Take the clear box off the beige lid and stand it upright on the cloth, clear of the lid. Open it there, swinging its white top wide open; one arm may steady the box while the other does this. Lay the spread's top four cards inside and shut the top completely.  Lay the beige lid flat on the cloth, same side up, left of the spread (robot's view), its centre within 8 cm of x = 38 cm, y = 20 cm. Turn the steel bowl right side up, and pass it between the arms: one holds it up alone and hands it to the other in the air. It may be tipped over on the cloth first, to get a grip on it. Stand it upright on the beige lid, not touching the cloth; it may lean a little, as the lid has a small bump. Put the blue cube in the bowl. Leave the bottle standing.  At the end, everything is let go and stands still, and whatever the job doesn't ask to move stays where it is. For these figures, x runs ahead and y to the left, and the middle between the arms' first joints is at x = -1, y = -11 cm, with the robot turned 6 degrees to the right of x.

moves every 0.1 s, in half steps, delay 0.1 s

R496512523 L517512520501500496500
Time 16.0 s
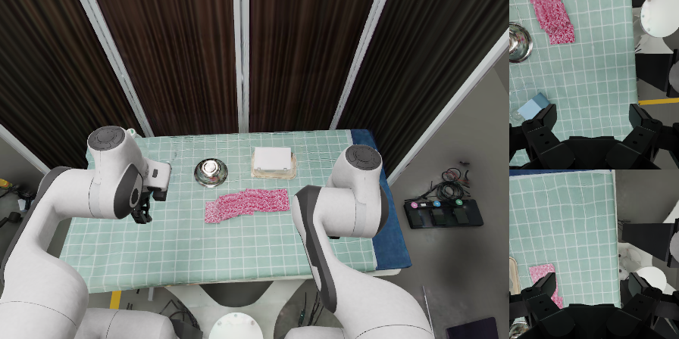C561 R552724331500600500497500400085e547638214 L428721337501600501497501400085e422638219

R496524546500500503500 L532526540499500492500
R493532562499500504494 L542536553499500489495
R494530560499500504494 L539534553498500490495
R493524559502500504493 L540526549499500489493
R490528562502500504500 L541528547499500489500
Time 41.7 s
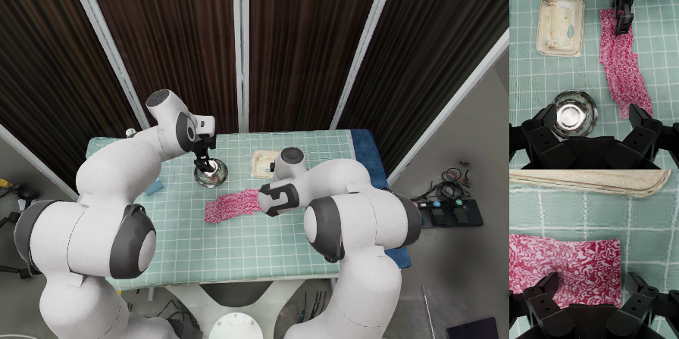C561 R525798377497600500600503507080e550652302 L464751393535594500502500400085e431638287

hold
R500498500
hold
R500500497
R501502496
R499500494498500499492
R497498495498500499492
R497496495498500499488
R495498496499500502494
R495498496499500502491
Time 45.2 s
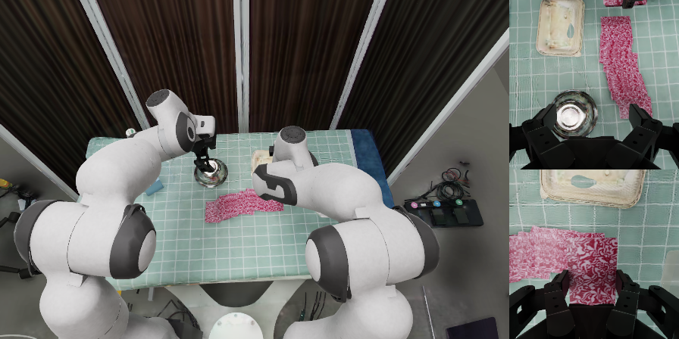C561 R523771376498600500600502507053e548639284 L464751393535594500502500400085e431638287

hold
R513498500504516495490
R526496501509530489490
R533496501512532486490
R527498499512534486490
R529498503512534486490
R530496502510532485490
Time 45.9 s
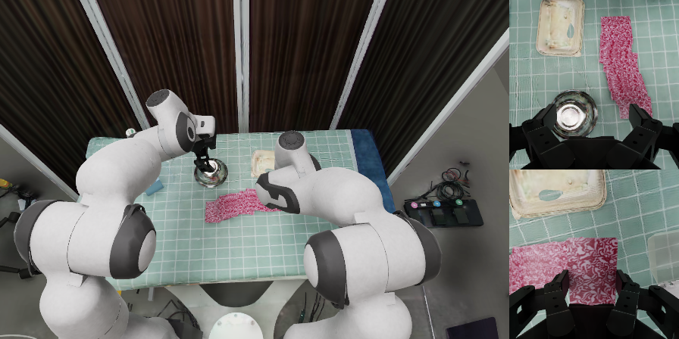C561 R529770377508599507598494480053e547638281 L464751393535594500502500400085e431638287

R528496500510534485490
R530496502510534485490
R530496502512532486490
R530496502512532486490
R530496502512534486490
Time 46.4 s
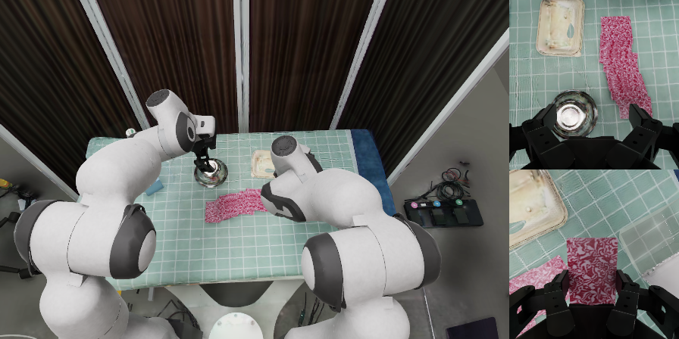C561 R537769377522597511585486449053e546638280 L464751393535594500502500400085e431638287

R528496500510534485490
R529494503510534485490
R529496503510534485490
R527496505512532486490
R530498504512532486490
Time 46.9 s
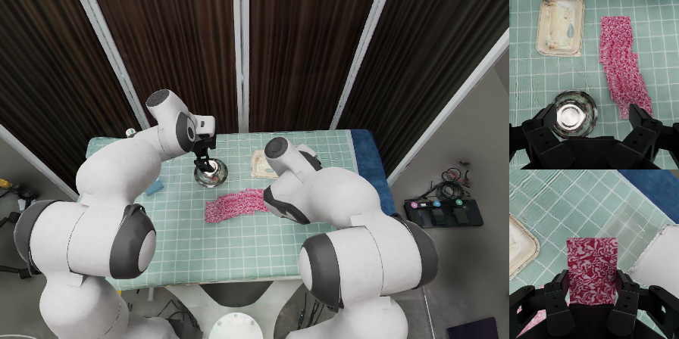C561 R545768376538592510562483424053e545638280 L464751393535594500502500400085e431638287

R530496504510534485490
R527498505510534485490
R525498505510532485490
R526498503512532486490
R527498502512534486490
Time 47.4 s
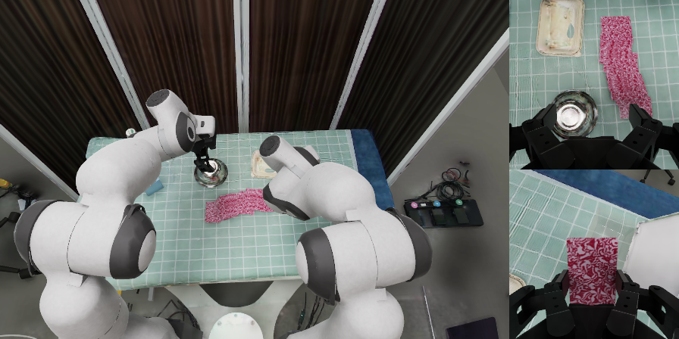C561 R553767376551586504533485407053e544639284 L464751393535594500502500400085e431638287

R526500503510534485490
R524502502509534486490
R520504504509532486490
R535510498508522484490
R548516493504512480490
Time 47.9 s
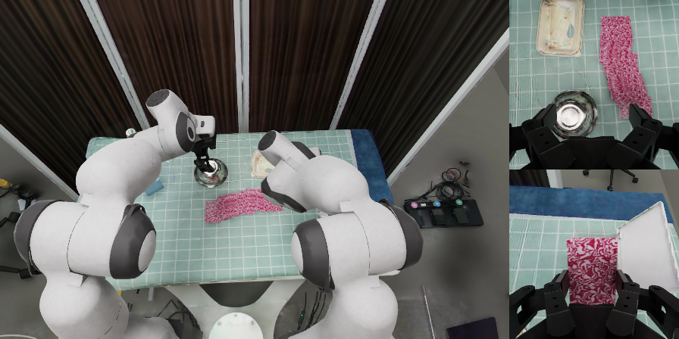C561 R561767376563578494500492400053e543643290 L464751393535594500502500400085e431638287

R556530489502504478490
R551540488502500478490
R533544491501498483490
R521542494501498490490
R510536503
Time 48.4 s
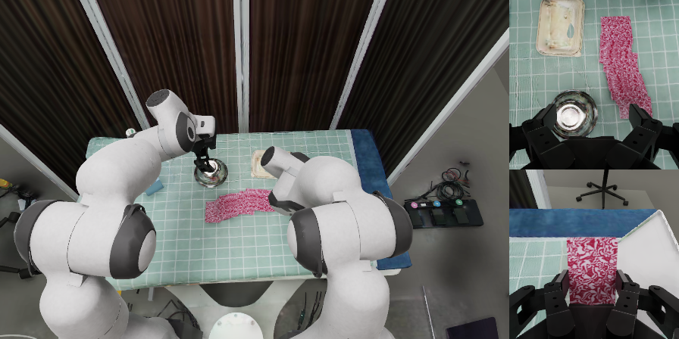C561 R571777372574567493498492400053e542647296 L464751393535594500502500400085e431638287

R507534504
R502538504
R501538506
R501524506501500498514
R501506506501500498510
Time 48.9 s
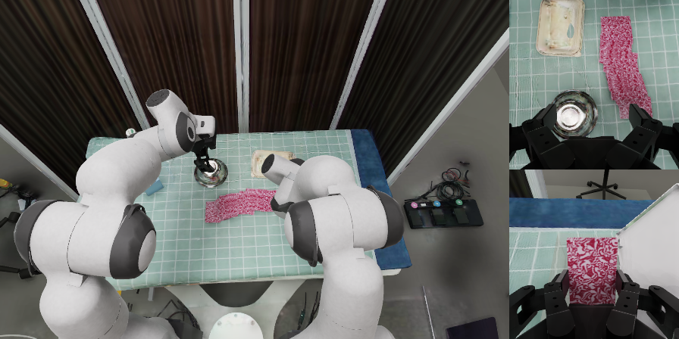C561 R572786372574567493498492400053e541651301 L464751393535594500502500400085e431638287

R500496503501498498510
hold
hold
hold
hold
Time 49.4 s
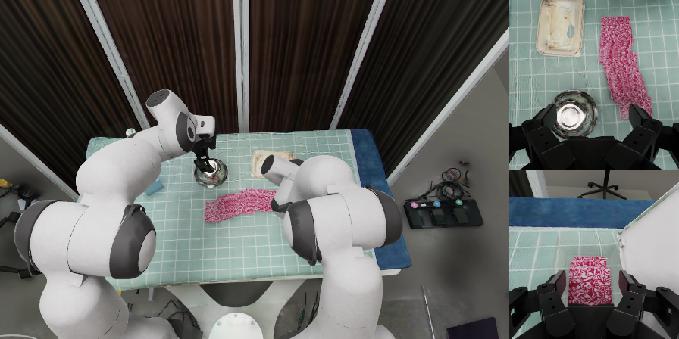C561 R572785372574567494498493400063e541651301 L464751393535594500502500400085e431638287

hold
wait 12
R500478500
R499454502
R501436496499502502500
R501438490499502504500
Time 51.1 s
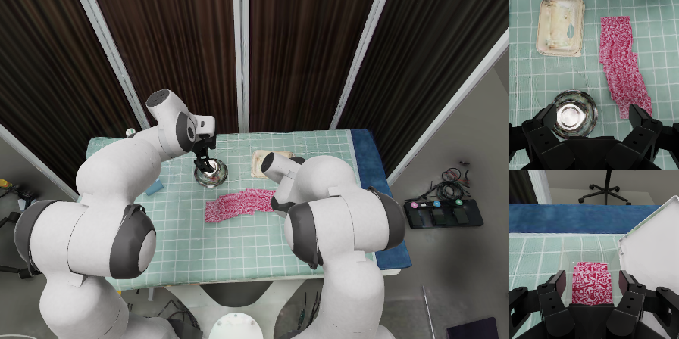C561 R572780373575566495499493400063e542649298 L464751393535594500502500400085e431638287

R500456487500502518500
R500468487502502533500
R506470487504500539495
R506468484502500538495
R498470480502500538494
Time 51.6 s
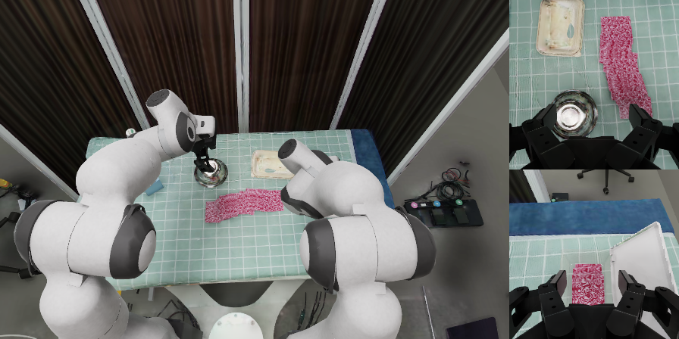C561 R573769371558582496499495400060e547640285 L464751393535594500502500400085e431638287

R498468483502502538500
R500470484503502537495
R500470484502500538500
R498470483502500538494
R500470482502500538500
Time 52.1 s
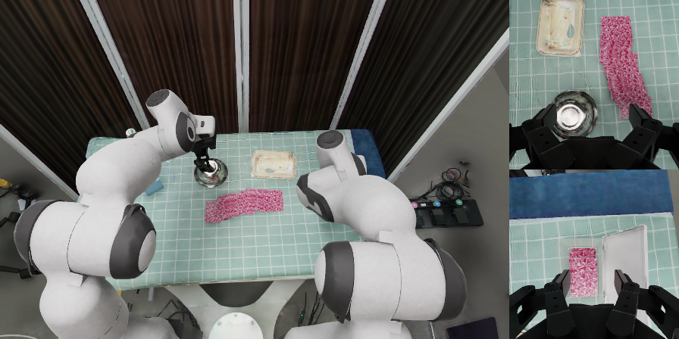C561 R574761367527596498498498400052e551634271 L464751393535594500502500400085e431638287

R498474480503500537494
R497480479504500539500
R498486465501500524500
R498492459501500508500
R491496464
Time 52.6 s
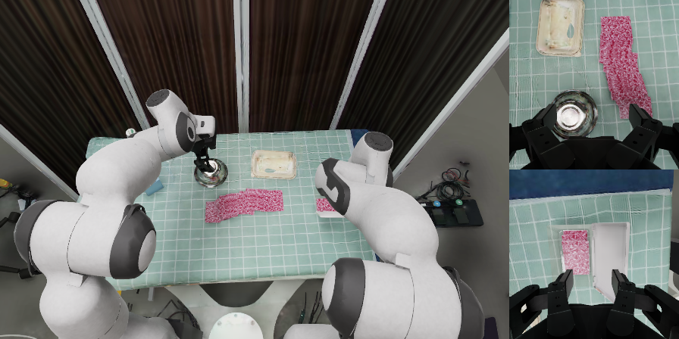C561 R574756360500600499498499400046e553632262 L464751393535594500502500400085e431638287

R495500472
R504502477
R502502478
R500500482
R499500486
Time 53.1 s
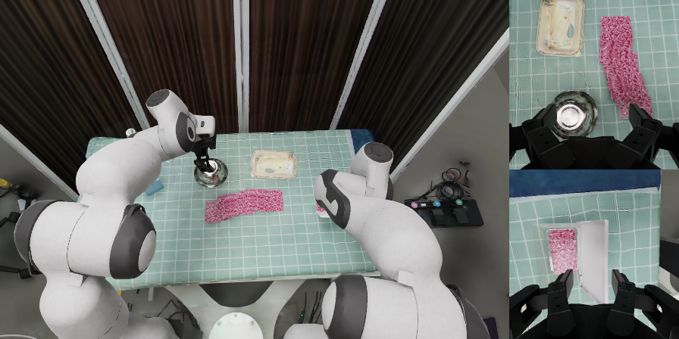C561 R574756354500600500497500400046e552631256 L464751393535594500502500400085e431638287

R500502484
R500502484
R500500484
R501498493
hold
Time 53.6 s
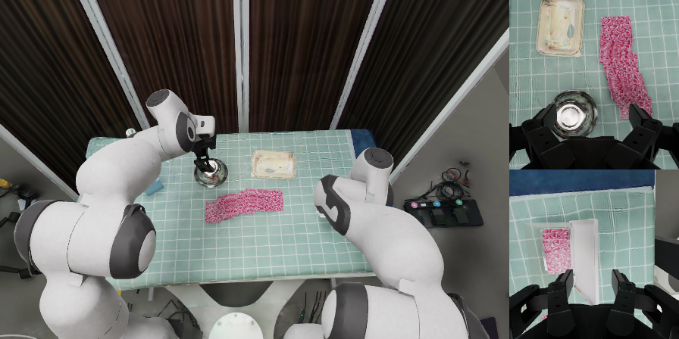C561 R574757351500600500497500400046e552631253 L464751393535594500502500400085e431638287

hold
hold
R501520498500496500500 L519508505500502503500
R500544497500494500500 L538516514501502506500
R499550504500496500492 L553522521499500510491
R500536513500500500492 L552522522499500510491
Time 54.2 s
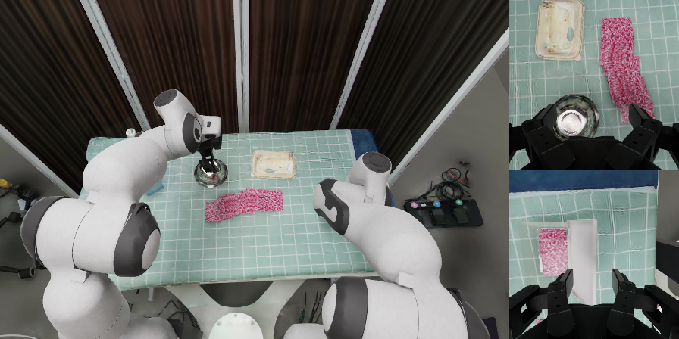C561 R574762350501600500500500400045e552631256 L469753394532595500501499400084e433639289

R497502531502500501490 L545518522501502508488
R497488541 L545518522501502508495
R496486551499500502491 L550522521499500510491
R498494553497500500495 L557522522501500511495
R498504553499500502495 L556522523502502510491
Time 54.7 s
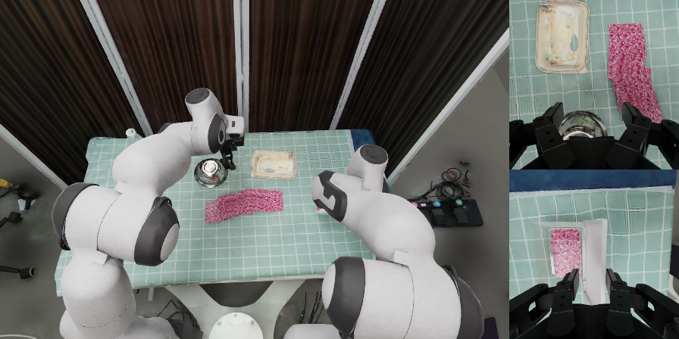C561 R574763359501600500501500400031e553633265 L483759399525597499500499400068e440644297

R496510546 L552522522501502508495
R498518540 L550522524499500510491
R498522540 L553522524499500510495
R498528537500500500513 L557520522499502510491
R497532534500500500513 L550520521499502510495
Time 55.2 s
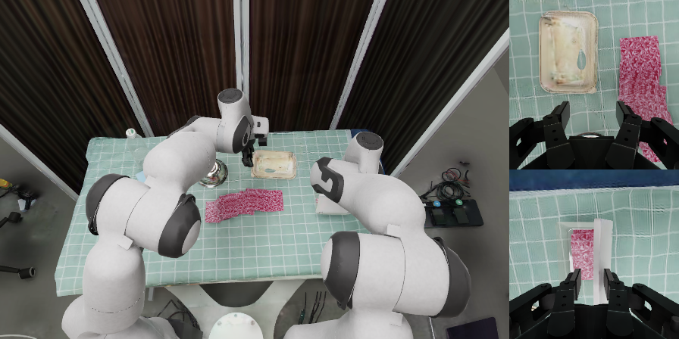C561 R574767370500600500501500400029e554636276 L498765404517599499499500400055e448652304

R497534526500500500522 L545520522501500511492
R496536520500502500513 L545518522501500508495
R496538515502502501525 L543516517501502508492
R497540513500500503517 L539514519501502508500
R498540509500500503521 L537514518501500508494
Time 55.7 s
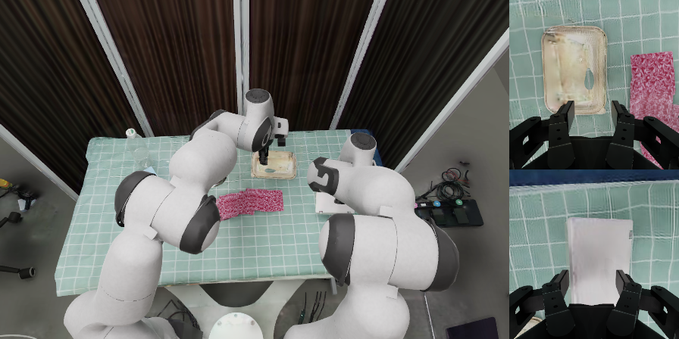C561 R574776375501600500500500400060e555640286 L510770409510600499497500400043e457661309

R499538507500500500512 L538514516499500507500
R497530503500500500512 L536514517499502507494
R497524503500500500505 L533512517501502508500
R499512504 L530512514501500508494
R497506503 L527514512502500507500
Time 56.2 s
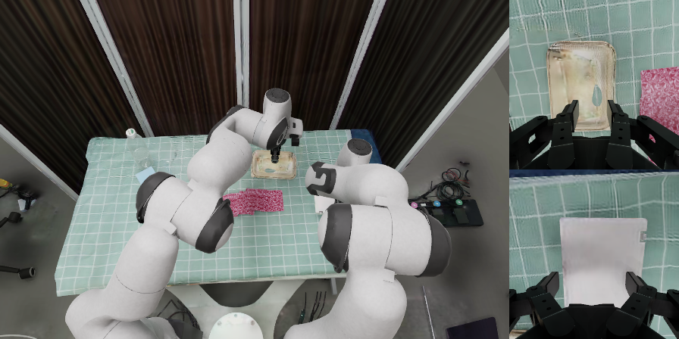C561 R574784376501600500500500400078e555644291 L519774412504600499496499400034e463671313

R497482500 L522514511
R499462502 L518516510501500506500
R497446500 L510520506
R498450499 L509520505
R500464497 L505520504
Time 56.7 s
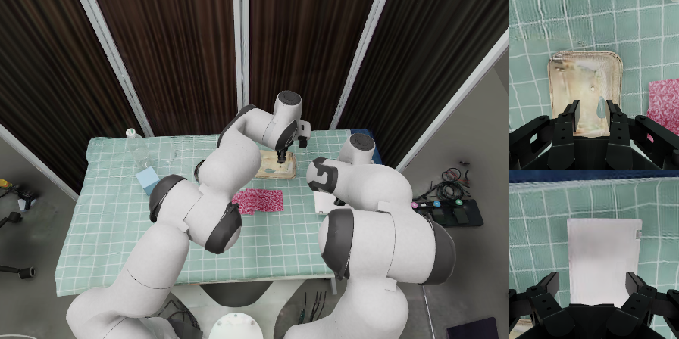C561 R574777377500600500500500400078e555642287 L524779414500600499496499400032e467679315

R500482497 L503508503
R498484499 L503506503
R498484499 L502504501
R498478499 L502508501
R498480499 L502508501
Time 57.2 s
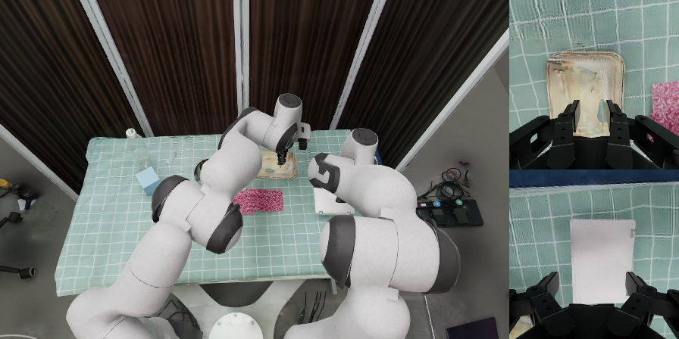C561 R574771377500600500500500400078e555639284 L524782414500600499496499400032e467681316

R498486499 L502506501
R498486499 L502504501
R498484499 L502504501
R498486499 L502504501
R498494499
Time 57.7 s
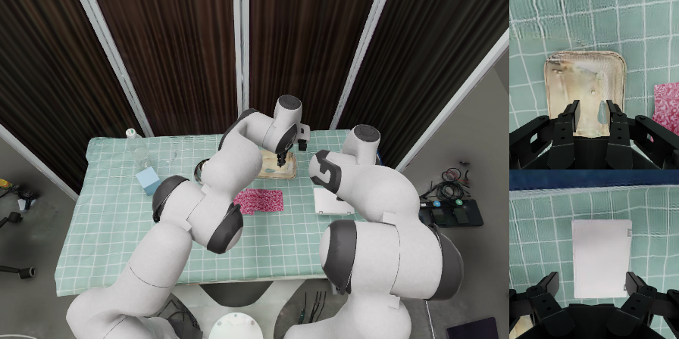C561 R574767377500600500500500400078e554638281 L524783414500600499496499400032e468682316

hold
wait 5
L504522501
L507542501
L508552499501500498494
L507544501501500498494
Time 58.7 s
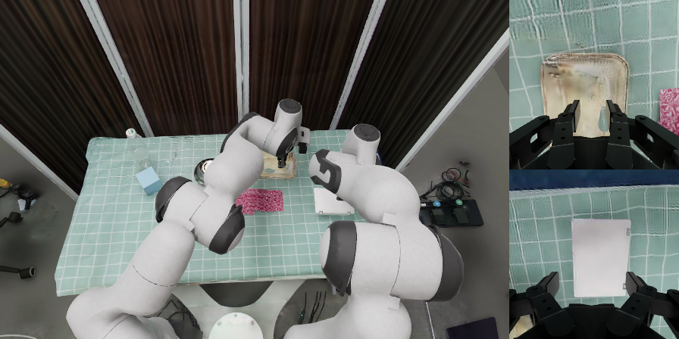C561 R573767377500600500500500400078e554638281 L525789414500600500496500400031e468685317

L503522500
L500516500
L502508501498500499489
L500504500498500499489
L500500500498500499478
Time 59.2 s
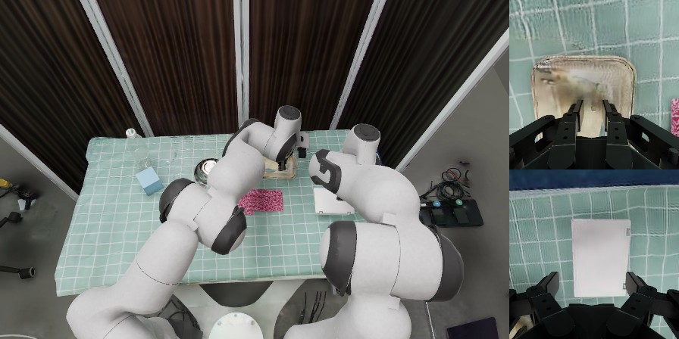C561 R573767377500600500500500400078e554638281 L526795414500600500496500400015e469689318

L501500498500502500487
L501500498500502500486
L500500497500500500493
L498484499500500500493
L498468499500500500493
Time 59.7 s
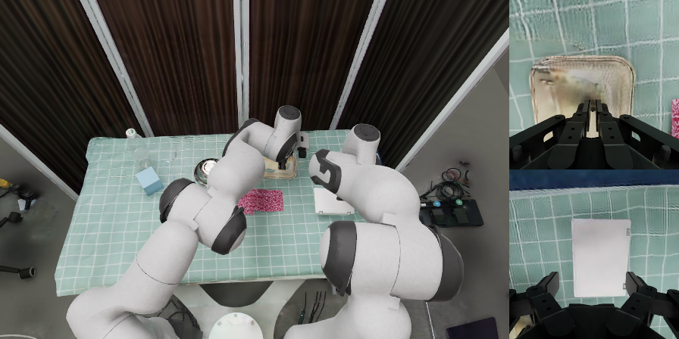C561 R573767377500600500500500400078e554638281 L526795414500600500496500400007e469688318

L500454500
L498452499
L498476499
L496494499
L496506499
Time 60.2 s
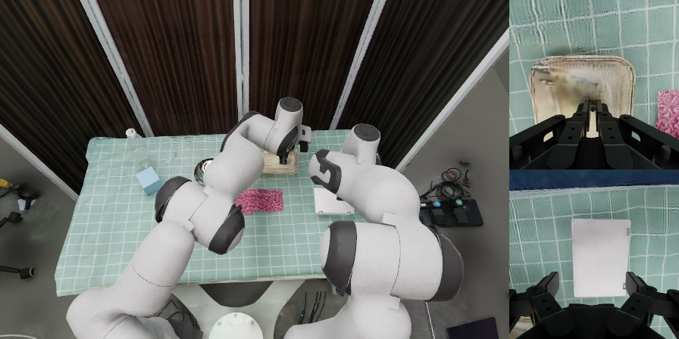C561 R573767377500600500500500400078e554638281 L526786414501600499496500400007e468683317

hold
hold
hold
R491500505503484497500 L479484488
R480500509507470495500 L458470475
R470500511507466495494 L444462464
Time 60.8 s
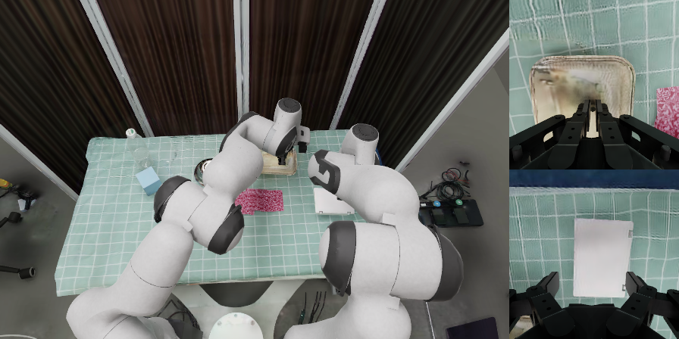C561 R571767378502600502512502401078e554638281 L522784412500600500496500400007e467679315

R474500507507466495494 L447464464
R478498508507466495492 L451474465
R476498506507466495500 L447476466
R474500507508466494494 L446478465
R474498509508464494500 L447482464
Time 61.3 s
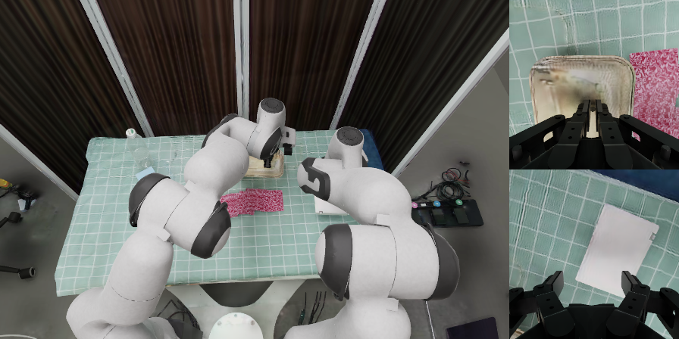C561 R565767380505600508540505409068e552638280 L510776404500600500496500400007e461663308

R472500508508464494494 L447488461
R474498507507464495500 L445492460500498500493
R472498508507464495494 L444498458
R474498507505464494500 L445502460
R474498509508464494494 L446504458500498500493
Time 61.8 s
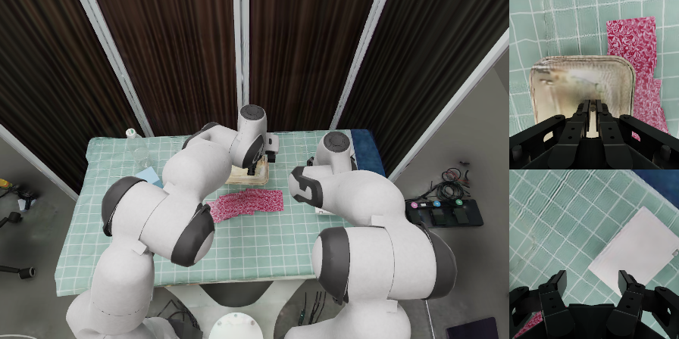C561 R558767383507598516569507428060e551637280 L495773394500600499497499400007e454652300

R474500509508464494500 L446502458
R474500509508464494494 L445500460501498498493
R474500509507464495500 L444500458
R473502511507464495494 L444502458500498500493
R474504509507464495500 L446502458
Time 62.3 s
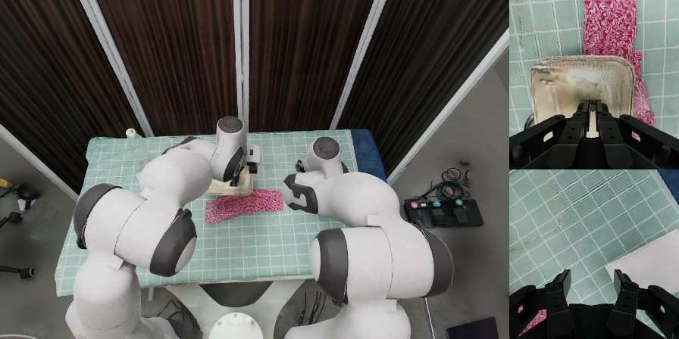C561 R550767386505597525591505459050e550638280 L479774382501600499500499400007e446644293

R473504511508464494495 L447502461502498501493
R473502511508464494500 L444502458
R474504509507466495495 L444502458
R474504509507466495500 L445500460501498498493
R473504511507466498495 L445502460
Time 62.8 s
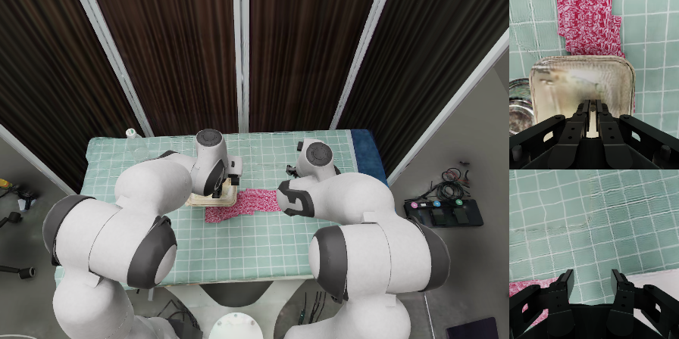C561 R543768389502595532599502489043e550638282 L467774373500600499501499400007e440639286

R467504512509466502500 L444502458500498500493
R466506513511466509500 L445502460
R463506513513466513500 L447500461
R464508512511468515500 L445500460500498500493
R466506513511470512500 L444500458
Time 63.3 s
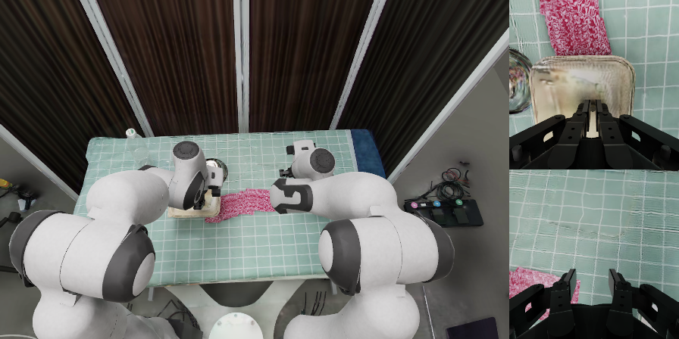C561 R533769392486591539598506521039e556641286 L452775363500600499503499400007e432635279

R464506515511468512500 L444502461501498498493
R462506515511468512500 L445506462
R464506515510468513500 L446510465502498501493
R464506515511470512500 L448512469
R464506515511470512500 L446518474
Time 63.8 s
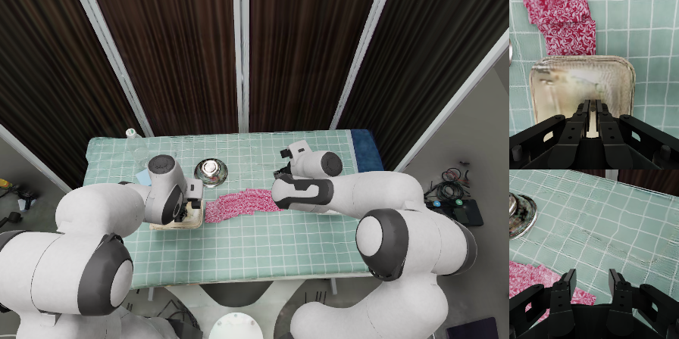C561 R524771395466585540586512549039e574649292 L438777353500600499505499400007e425633272

R466506513511470512500 L445522475
R466506513509470511500 L443530481
R467506514509470511500 L445534485
R464506515509470511495 L445540488
R464504515510470513495 L446540489
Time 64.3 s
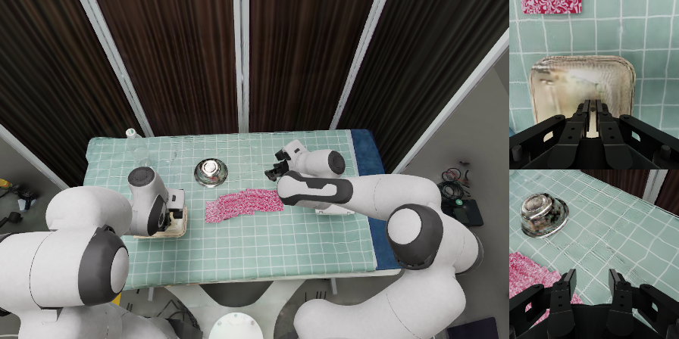C561 R514774398448578535568513572039e590663297 L423784347500600499505499400007e424633275

R470506514511470512500 L450540492
R470504514509472511500 L454540493
R467504514509472511500 L476532498
R464502515511470512500 L493524502
R467504514511470512500 L505514504501500498514
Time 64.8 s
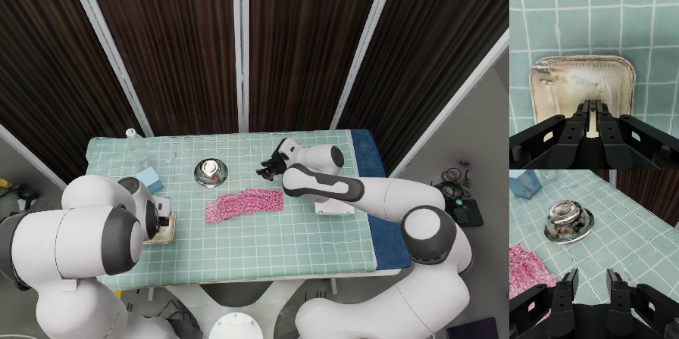C561 R504777401431568524542511590034e601683302 L413793345500600500505500400007e426636285

R470506514509472511500 L500512503
R470502514508472509500 L499506502500500500523
R469502516509472511500 L500502503500500500514
R472502515509474511500 L502476501500500500507
R477502515508480509500 L500456500
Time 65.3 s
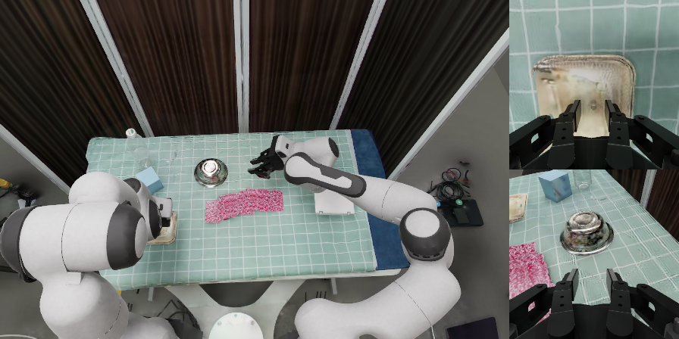C561 R495779404420560509516506598034e603698306 L413794345500600500505500400029e426637285

R483500512506484505500 L500448497
R491496508503490503500 L498472496
R492496506503492503500 L498484496
R493496505505492504500 L503484500
R492496506503492505500 L500476500
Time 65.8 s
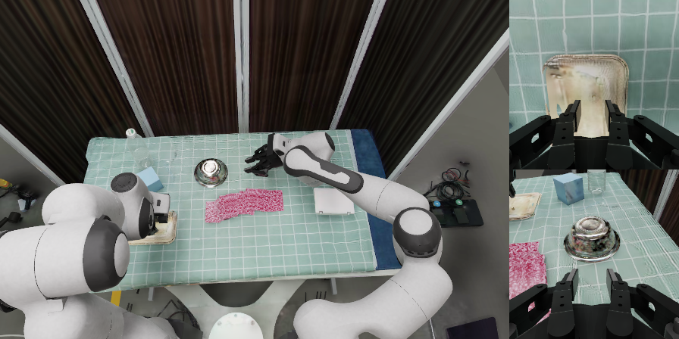C561 R492780405418557503506503600034e601705309 L413786345500600500505500400029e422634276

R494498508505492504500 L497478497
R495496506503494503500 L498486496
R495496506503494503500 L500486497
R495494506503494503500 L498486499
R495496506502494504500e491496508 L498484499
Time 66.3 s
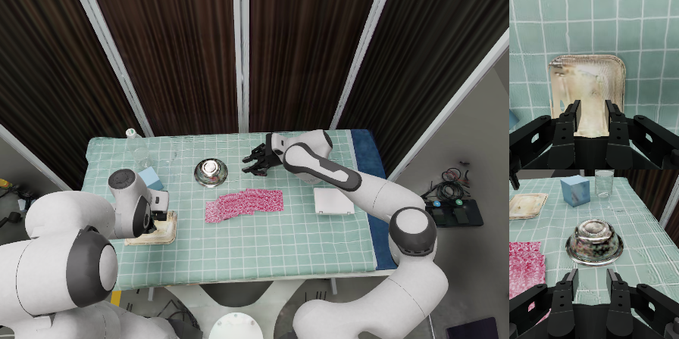C561 R490780406417555499499501600034e600708311 L413781345500600500505500400029e419632270

R496496505e492490506 L498490499
R499496504 L501496498
R503494503
R503494503
R503494503
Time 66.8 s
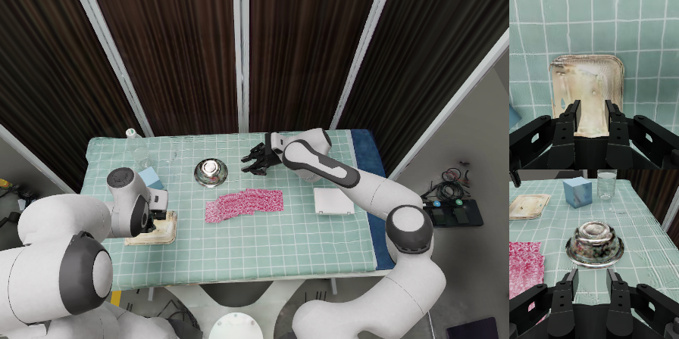C561 R489781406416554498498501600034e598707312 L413779345500600500505500400029e419632268

R502494501
hold
hold
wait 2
R496504499 L509498526500500503500
R493508499 L520494551498500506500
